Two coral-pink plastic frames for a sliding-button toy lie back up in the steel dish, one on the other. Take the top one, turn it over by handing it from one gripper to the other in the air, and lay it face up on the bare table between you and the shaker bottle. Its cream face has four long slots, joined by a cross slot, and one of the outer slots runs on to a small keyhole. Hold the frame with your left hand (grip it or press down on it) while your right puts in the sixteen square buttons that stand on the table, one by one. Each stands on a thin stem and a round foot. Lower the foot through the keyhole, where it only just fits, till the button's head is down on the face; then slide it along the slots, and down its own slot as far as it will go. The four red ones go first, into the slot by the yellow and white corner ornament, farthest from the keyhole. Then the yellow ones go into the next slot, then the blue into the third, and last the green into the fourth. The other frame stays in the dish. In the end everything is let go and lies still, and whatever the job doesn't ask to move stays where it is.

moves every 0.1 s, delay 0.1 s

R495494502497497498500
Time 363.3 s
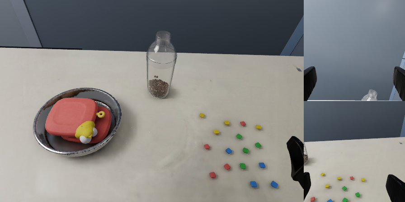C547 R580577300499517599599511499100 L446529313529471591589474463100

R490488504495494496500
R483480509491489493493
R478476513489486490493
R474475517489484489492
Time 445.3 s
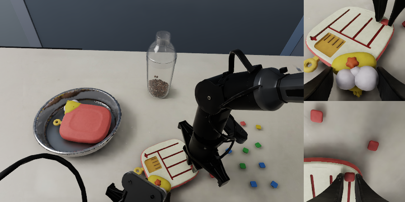C547 R533621307498600496542497409013 L510625295543555572585500448056

R501500499499501499514
R501500499499501499510
R501495499499501499507
R501490500
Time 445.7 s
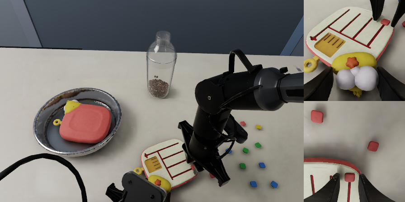C547 R533621307499600496542497409022 L510625295543555572585500448056

R507490510500503499500
R513491520501506499500
R521495529501508499507
R524499530501508499507
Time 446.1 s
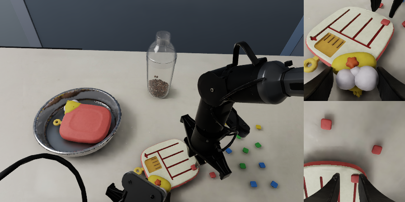C547 R535619312498600498539499408024 L510625295543555572585500448056

R524503526500507498500
R518504517499505498500
R515505513499503499500
R513506511498503499500
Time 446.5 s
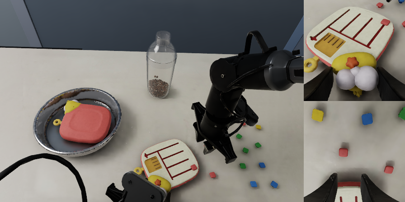C547 R541619321499600501532501405029 L510625295543555572585500448056

R512506510498502499500
R510505509499502499500
R508504506
R505506503
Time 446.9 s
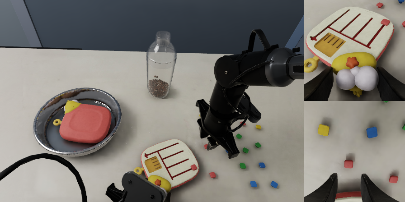C547 R544620324500600501530501405029 L510625295543555572585500448056

R503509501
R502511501
R502512500
R502511498
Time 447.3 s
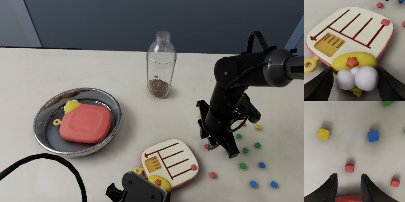C547 R545621325500600501530501405029 L510625295543555572585500448056

R503509497
R503506497
R503505497
R503505497
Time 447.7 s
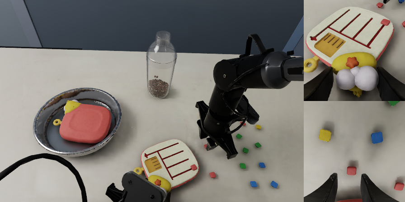C547 R545623325499600502530502405029 L510625295543555572585500448056

R503505497
R502504497
R501502498
hold
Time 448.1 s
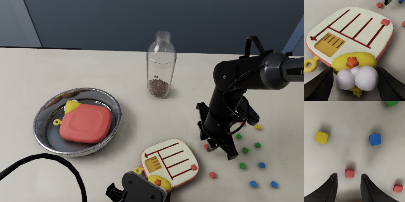C547 R545624325500600500530500405029 L510625295543555572585500448056

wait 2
R500504500
R500508500
R500507500
R499504501
R499501501500501500471
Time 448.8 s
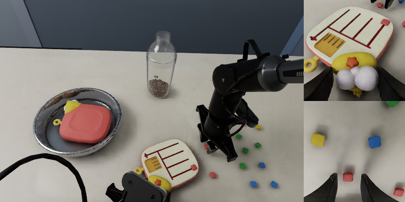C547 R546626324500600500530500405029 L510625295543555572585500448056

R499500501500501500471
R499499501500500501485
R499499501501500501488
R499499501500500500488
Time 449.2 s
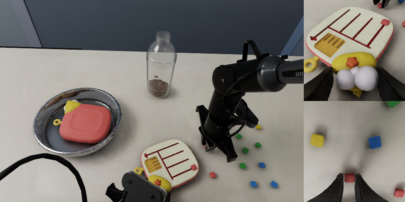C547 R546626324500600499530499405013 L510625295543555572585500448056

R499499501500501500488
R494489501501500501490
R490479501
R477474500502498503490
R466472499503497505490
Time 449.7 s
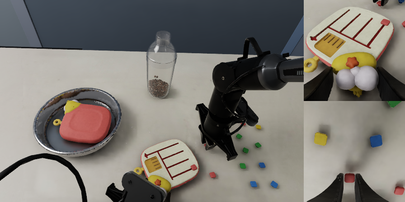C547 R544623325500600500531500405013 L510625295543555572585500448056

R462476498503497505490
R459483496504497506490
R456488494504497506490
R458491494504497506490
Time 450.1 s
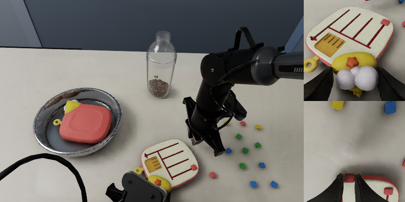C547 R532618324495600503535504406013 L510625295543555572585500448056

R455493494505498507490
R453495494506497507490
R458496493506498507490
R461497492505498506490
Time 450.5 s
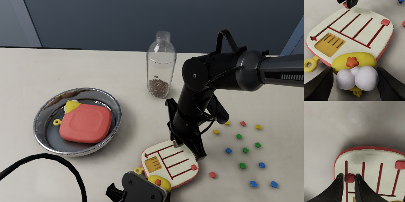C547 R521617321489599507537510408013 L510625295543555572585500448056

R466499492504498505490
R470500491503498504490
R474500493502498504490
R480499495502499504490
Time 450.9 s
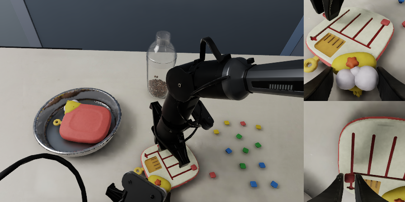C547 R511618319485598510539515409013 L510625295543555572585500448056

R483499496502500503490
R485500496
R487501496
R488502496
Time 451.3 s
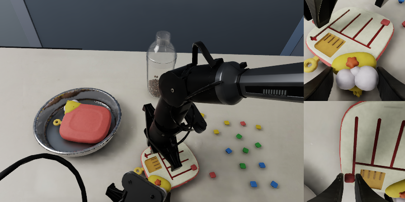C547 R507618317482598511539517410013 L510625295543555572585500448056

R487501497
R487501497
R489500497
R492499498
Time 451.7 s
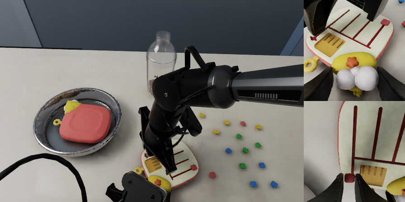C547 R504619316482598511539517409013 L510625295543555572585500448056

R494498500
R495498501
R495498501
R496499500
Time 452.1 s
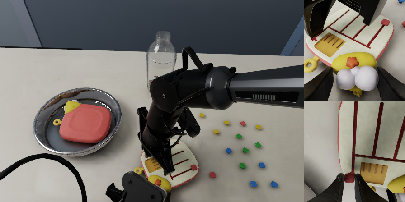C547 R503619316482598511539517409013 L510625295543555572585500448056

R497499500
hold
hold
hold
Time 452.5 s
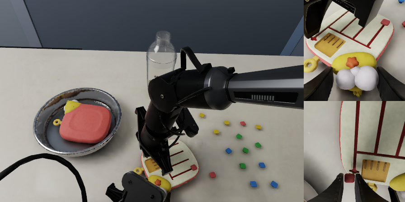C547 R502619316481598512539518410013 L510625295543555572585500448056

hold
R501503499
R501505498
R501506498
R502507497
R503507496
R504506496
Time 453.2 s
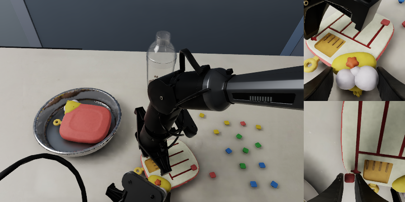C547 R502620316481597513538519410013 L510625295543555572585500448056

R505505495
R507505494
R508504493
R508502493
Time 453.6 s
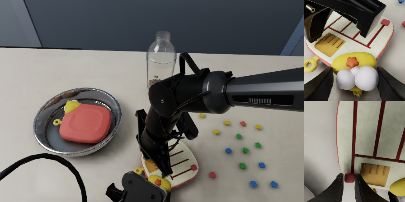C547 R503621315481597512538519410013 L510625295543555572585500448056

R507501493
R508502493
R506503493
R505505494
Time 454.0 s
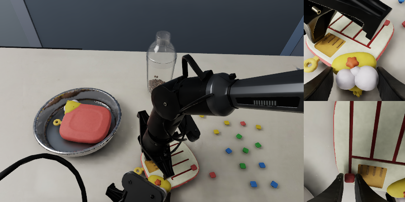C547 R503621315481597513538520410013 L510625295543555572585500448056

R505505495493500494490
R504505495489499489490
R504504496485499484490
R506504497484499482490
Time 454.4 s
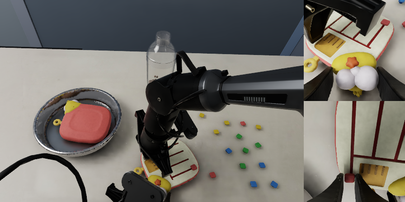C547 R503621315488599506540510409013 L510625295543555572586500448056

R507504499488500487490
R510505500493500492490
R511505500497500496490
R510505501
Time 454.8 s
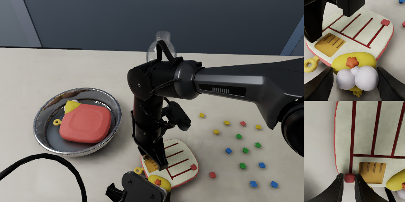C547 R503621315497600497541499409013 L510625295543555572586500448056

R510504501
R509504501
R509503501
R507503500
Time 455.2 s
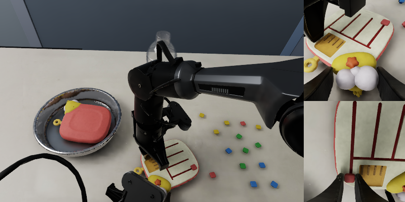C547 R503622316498600497541498409013 L510625295543555572586500448056

R507502499
R507502499
R506502499
R506502499
R505502499
R505502499
R504502500
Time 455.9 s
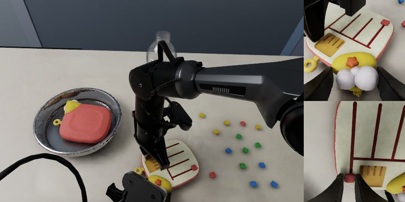C547 R504622315498600497541498409013 L510625295544555571585500448056

R503502500
R503502500
R503501500
R502501500
R502501500
R502501500
hold
R498501499
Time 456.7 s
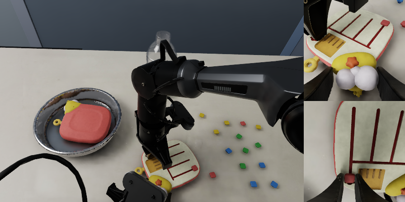C547 R506622316499600496540497409013 L510625295544555571585501447056

R496501498
R496501498
R499500499
R501499501
R505498503
R510497505
R513497505
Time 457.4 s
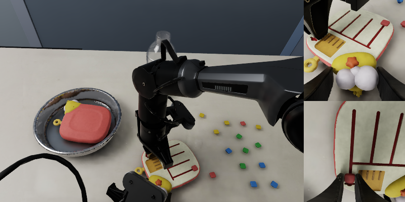C547 R506622316499600496541497409013 L510625295544555571585501447056

R513497505
R510498504
R508497503
R507497502
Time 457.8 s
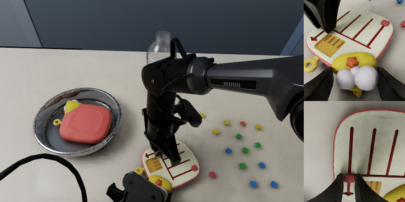C547 R511622318499600496541496409013 L511625295544555571585501447056

R506497501
R505497501
R507497500
R505497498
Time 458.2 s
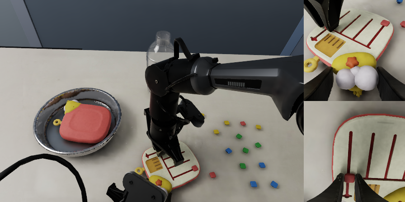C547 R512622318499600496542497409013 L511625295544555571585501447056

R502497496
R500497495
R499497493
R497497492 L499501501
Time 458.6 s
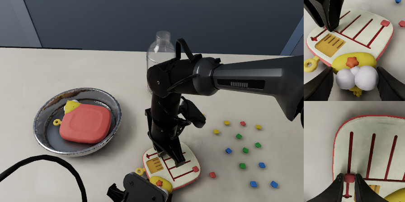C547 R512622317498600497542498409013 L511625294544554571585501447056

R495497490
R496497491
R497497491
R497497491
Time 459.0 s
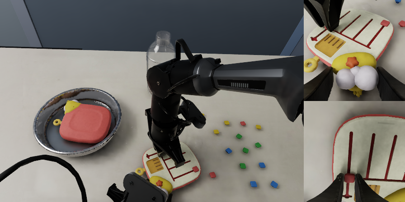C547 R512622317499600497541498409013 L511625294544554571585501447056

R497497491
R497497491
R497497492
R497497492
R497497492
R497497496
